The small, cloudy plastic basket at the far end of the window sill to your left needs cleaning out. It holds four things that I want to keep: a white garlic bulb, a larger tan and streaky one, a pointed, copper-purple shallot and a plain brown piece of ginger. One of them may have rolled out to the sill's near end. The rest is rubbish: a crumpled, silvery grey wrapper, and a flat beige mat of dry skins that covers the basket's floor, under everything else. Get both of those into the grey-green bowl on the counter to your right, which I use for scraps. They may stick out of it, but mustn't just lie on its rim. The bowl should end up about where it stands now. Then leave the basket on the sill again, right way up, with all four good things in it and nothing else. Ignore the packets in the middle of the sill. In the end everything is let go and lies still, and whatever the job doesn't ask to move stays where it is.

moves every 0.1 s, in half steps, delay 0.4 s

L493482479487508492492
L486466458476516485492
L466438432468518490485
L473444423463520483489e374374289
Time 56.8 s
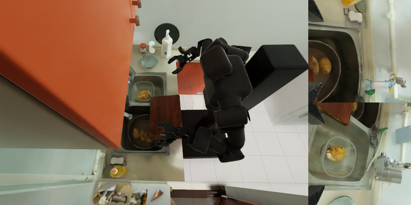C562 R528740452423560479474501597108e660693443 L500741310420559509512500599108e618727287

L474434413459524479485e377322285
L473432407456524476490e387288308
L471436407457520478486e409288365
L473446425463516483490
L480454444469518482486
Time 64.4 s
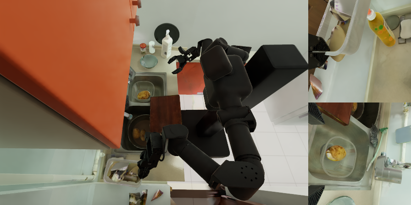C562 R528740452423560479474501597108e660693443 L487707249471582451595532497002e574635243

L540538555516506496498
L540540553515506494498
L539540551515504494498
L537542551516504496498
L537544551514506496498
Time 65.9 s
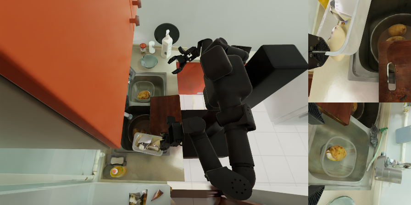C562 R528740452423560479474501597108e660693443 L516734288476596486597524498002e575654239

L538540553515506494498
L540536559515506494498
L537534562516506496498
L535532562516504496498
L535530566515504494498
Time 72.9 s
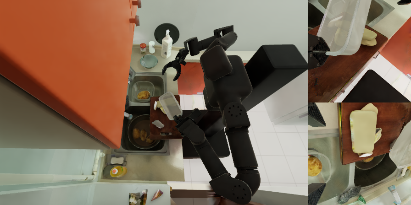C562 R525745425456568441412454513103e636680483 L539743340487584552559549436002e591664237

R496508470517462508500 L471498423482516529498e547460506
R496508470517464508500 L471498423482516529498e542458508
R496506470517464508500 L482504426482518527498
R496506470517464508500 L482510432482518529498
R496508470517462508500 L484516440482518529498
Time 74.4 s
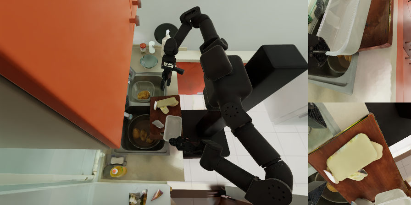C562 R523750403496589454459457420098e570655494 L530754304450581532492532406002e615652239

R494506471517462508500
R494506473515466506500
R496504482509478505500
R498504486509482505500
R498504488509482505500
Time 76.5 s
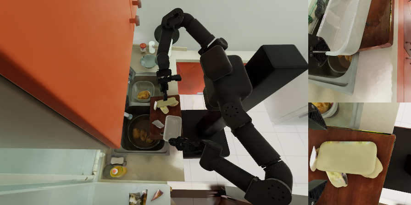C562 R521754389504598481521481404094e535640466 L529754303450580532492532406002e614652239

R533552491493502491500 L504526499
R517550492 L504526499
R509536489 L506524499
R507524491 L506522499
R502508498500500500486 L504514501
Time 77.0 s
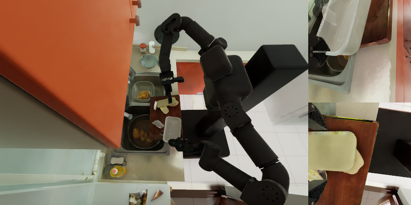C562 R533765387515593468516466407094e536649470 L529758303450580532492532406002e612654238

R498496502500500500486 L502506502
R496490503500500500476
R497490505500500500482
R498494502500500500460
R500498500500500500460
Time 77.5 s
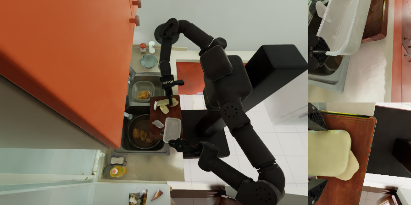C562 R535771385516593468516466407085e534654468 L530763303450581532492532406002e609656237

R502500500500500500460
R504504501500502500460
R504504501500502500460
R504504501500500498460
R505478503
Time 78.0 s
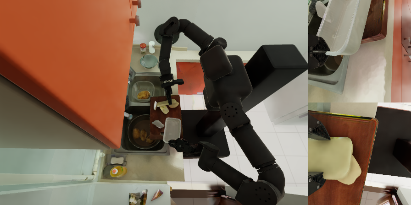C562 R534769386516593468516465408059e535653469 L530763303450581532492532406002e609656237

R505456503
R504448501500500500460
R504470499500500500462
R504476499500500500472
R504474501500500500480
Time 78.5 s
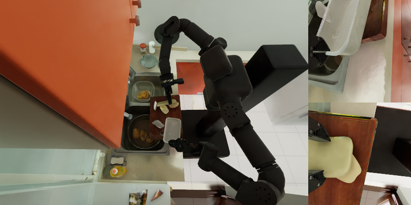C562 R534765386516593468515465407039e536651470 L530763303450581532492532406002e609656237

R504472499500500500488
R500476500500500500495
R500482500500500500495
R500486500500500500495
R502486500
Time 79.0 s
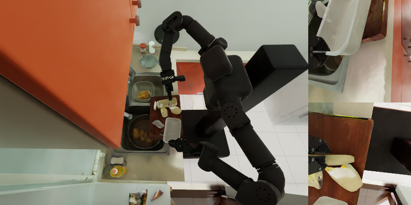C562 R535759386516593468515465407006e538647472 L530763303450581532492532406002e609656237

R502486500
R500486500
R500486500
R502492500
R502496500
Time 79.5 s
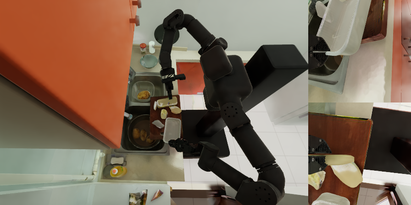C562 R535755386516593468515465407006e540645473 L530763303450581532492532406002e609656237

hold
hold
hold
R500498530510498501495
R500496561521494503495
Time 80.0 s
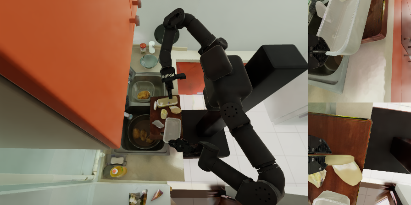C562 R535753386516593468515465407006e540644474 L530763303450581532492532406002e609656237

R498494571523494505495
R498494571523494505495
R498494575523494503495
R500494573523494503495
R498496573523494505495
R500496573525494505495
R498496573525494503495
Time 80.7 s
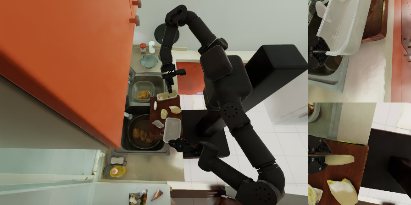C562 R534752401514598486521483404006e543640475 L530763303450581532492532406002e609656237

R498494573523494503495
R496494575523494505495
R498496573523494505495
R498496573525492503495
R494496574525492503495
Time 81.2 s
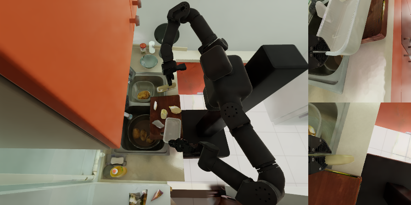C562 R534751420511599508527505404006e547637477 L530763303450581532492532406002e609656237

R492496574525494505495
R488496574525494505495
R488496572527492504495
R482496573525494505495
R480498571523494503495
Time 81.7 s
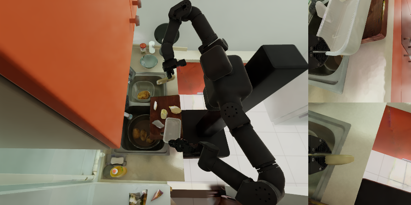C562 R533749439506595530532526409006e549634478 L530763303450581532492532406002e609656237

R478496572523494503495
R475496570521496503495
R473498570519496503495
R469498571519496503495
R469500567518496501495
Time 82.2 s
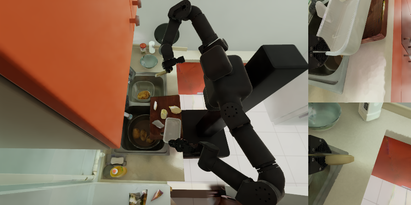C562 R528748457500587550536546419006e548633477 L530763303450581532492532406002e609656237

R463500566518496501495
R462500564516496502495
R462500562516496502495
R460500562516496502495
R458500560516496502495
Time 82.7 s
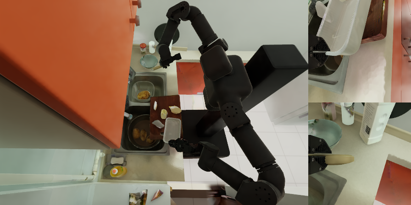C562 R520747474495577563538560430006e547634476 L530763303450581532492532406002e609656237

R460500560518496501495
R465502553516496502495
R472502546512498502495
R477502538510498501495
R485500524508498499495
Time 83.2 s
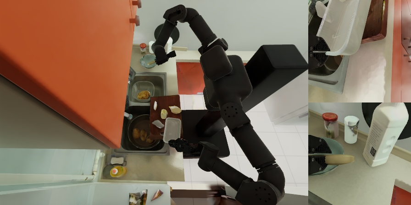C562 R508747491490566574539571442006e543636473 L530763303450581532492532406002e609656237

R489500520506498499495
R487500520506498501495
R489500520
R492502515
R492500513504500499495
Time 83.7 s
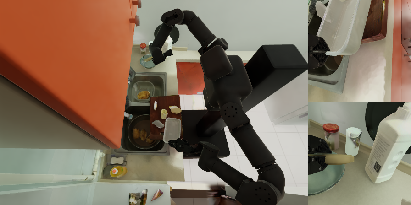C562 R502747499487560579540576449006e539638470 L530763303450581532492532406002e609656237

R494500513
R493500511504500499495
R493500511
R495500511504498501495
R497500508
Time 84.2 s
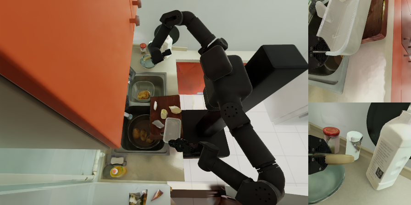C562 R500747502487557581539578451006e538640470 L530763303450581532492532406002e609656237

R501502504
hold
hold
hold
R501526504
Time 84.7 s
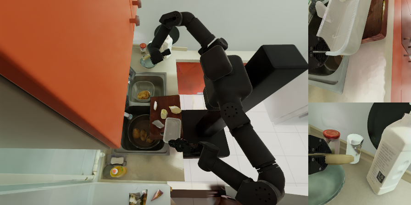C562 R499747504486556582539579453006e537641469 L530763303450581532492532406002e609656237

R501552504
R504560501
R502556500
R500542500
R500532500
R498516498500500500517
R498506498500500500517
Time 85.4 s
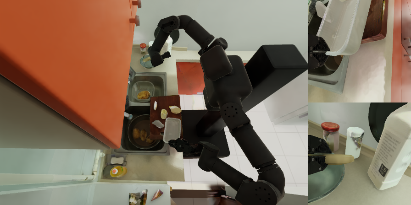C562 R499756505486555582539579453006e535646468 L530763303450581532492532406002e609656237

R496500499498500500514
R498500498498500500506
hold
hold
hold
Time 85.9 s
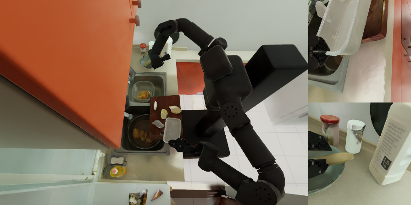C562 R499761505486555582540579453020e534650467 L530763303450581532492532406002e609656237

hold
R503486479
R507474461
R505468449
R505466449
R502480467
R498494488
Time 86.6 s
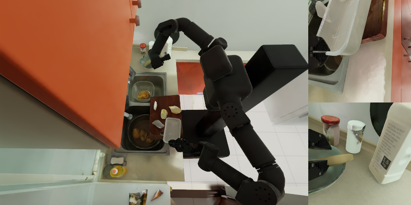C562 R500759503486555582539579453021e534649467 L530763303450581532492532406002e609656237

hold
hold
R502502469495492495500
R502502439488486488500
R497502424484482486500
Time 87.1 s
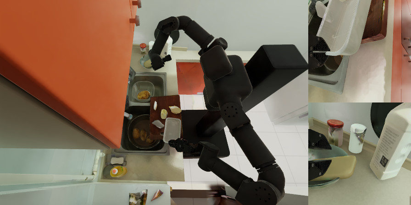C562 R501755495486556582539579453021e534645465 L530763303450581532492532406002e609656237

R496500424482482488507
R499502423482482488507
R498502426484482488505
R498502426484482488506
R497502424484482488505
R497500424484482488500
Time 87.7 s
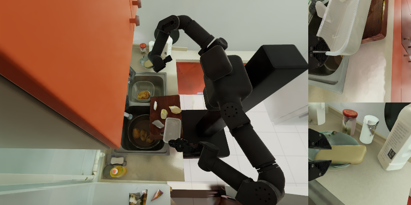C562 R501755480483566573553569450024e532642463 L530763303450581532492532406002e609656237

R498500426484482488505
R500500425484482488500
R500502425484482488500
R499502423484482488505
R501502423484482488500
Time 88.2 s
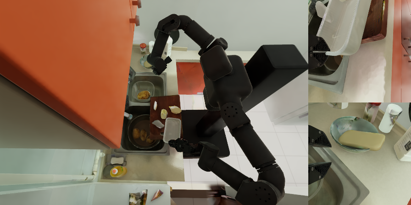C562 R502756460481579558569553451032e531640458 L530763303450581532492532406002e609656237

R502504425484482488500
R502504425484482488505
R502502425484482486500
R501502423482482486500
R499502423482482488500
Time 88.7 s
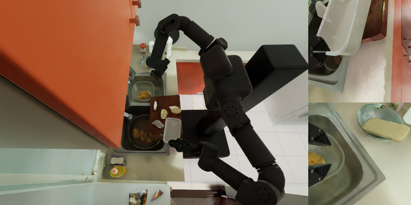C562 R502757441482588543582538456037e529639454 L530763303450581532492532406002e609656237

R502502425484482488500
R504502425484482488500
R502502425484482488507
R502502425484484488507
R502504425484484488505
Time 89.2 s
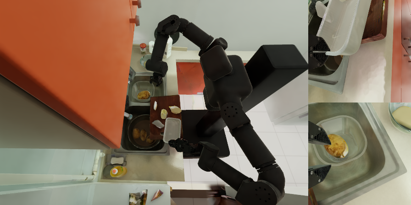C562 R502757422487596527592522466041e527640450 L530763303450581532492532406002e609656237

R502504425484482488506
R502502425484482488500
R500502427484484488500
R500502456491492493500
R499502466493492495500
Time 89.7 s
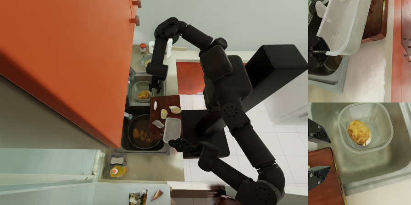C562 R503758403496599511598507479048e525642445 L530763303450581532492532406002e609656237

R500502460491490493500
R500502460491492493500
R502502467493494495500
R498502474494494497500
R499500478495496497500
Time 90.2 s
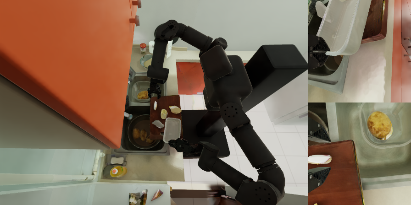C562 R503758390503600502599498490051e523642440 L530763303450581532492532406002e609656237

R500500484497498496500
R500502486496496499500
R498502486
R502502488497498496500
R502500488e498514500
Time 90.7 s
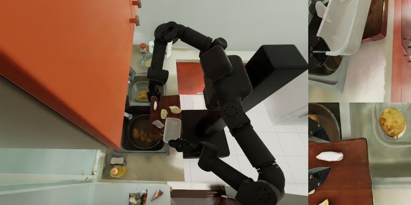C562 R504758385506600498600494494051e523643438 L530763303450581532492532406002e609656237

R498500488498498498500e499516504
R503502492
hold
hold
hold
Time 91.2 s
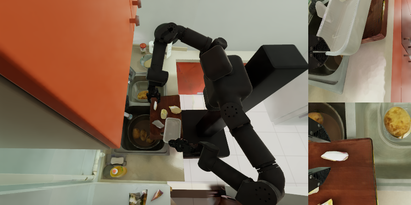C562 R504758381508600496600492497051e522644437 L530763303450581532492532406002e609656237

hold
R505528503
R513556504500502500500
R515568504
R510564503
R504548501
R504536501
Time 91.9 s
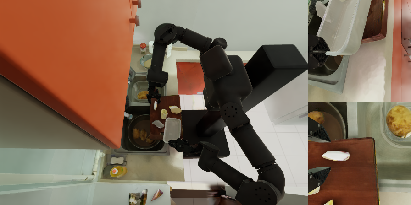C562 R504761381507600495600492497051e522647437 L530763303450581532492532406002e609656237

R502518500500500500460
R502508500500500500460
R500502500500500500460
R500502500500500500476
R500502500500500500476
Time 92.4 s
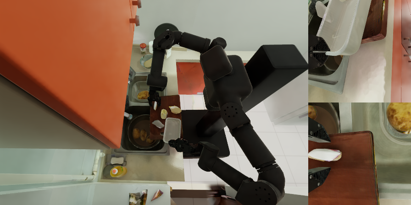C562 R505773381508600495600492496047e521655436 L530763303450581532492532406002e609656237

R502502500500500500476
R500452500
R500404500
R492404497
R494432497
R500468500
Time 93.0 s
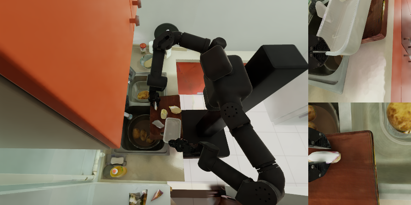C562 R506773381509600495600491496025e521654436 L530763303450581532492532406002e609656237

R500486498
hold
hold
hold
hold
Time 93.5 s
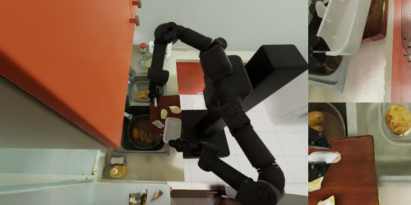C562 R505757381508600495600492496025e522645438 L530763303450581532492532406002e609656237

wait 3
R512498484500516500490
R524498466502534500490
R526498454502538502490
R526498454502538502490
R524498456504538501490
R522500457502538502490
R523502460502538502490
R521502465504540501490
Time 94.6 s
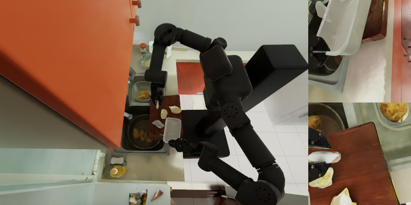C562 R511756374506600495595493470025e521647435 L530763303450581532492532406002e609656237

R523500464504538501490e497512490
R527500464504538501490e497518496
R533502459504538499490
R531500459504538499490
R531502461504538501490
